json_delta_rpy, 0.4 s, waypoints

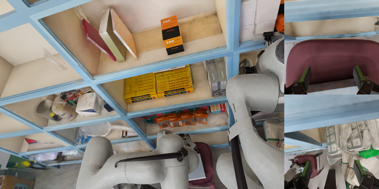R 346 -361 284, 48 1 -88, -3 -100 -3, 87. L 251 22 -388, 35 3 -94, 7 -100 0, 88. Camera -158 -197 1006, 51 34 -79, 10 -94 -33

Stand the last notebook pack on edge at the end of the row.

{"left": {"position": {"x": -20.6, "y": -4.4, "z": -16.2}, "rotation": {"roll": -0.6, "pitch": 0.4, "yaw": 0.5}}}
